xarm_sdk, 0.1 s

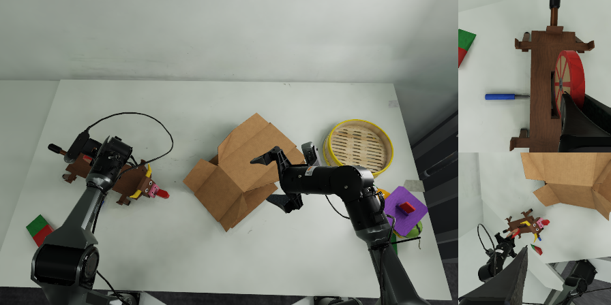R 297 -92 290, 25 66 -71, -69 -39 -61, 99. L 388 384 164, 21 54 -81, 94 -34 1, 12. Camera 62 -21 943, 42 2 -91, 2 -100 -2
right.set_servo_cartesian([297.1, -91.8, 290.3, -139.3, 20.8, -43.2])
right.set_gripper_position(847)
left.set_servo_cartesian([387.9, 383.8, 163.8, 179.1, -35.7, 70.4])
left.set_gripper_position(101)

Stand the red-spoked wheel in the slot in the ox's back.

right.set_servo_cartesian([297.2, -91.7, 290.4, -139.3, 20.8, -43.2])
right.set_gripper_position(850)
left.set_servo_cartesian([387.5, 384.5, 156.7, 180.0, -35.6, 69.4])
left.set_gripper_position(0)
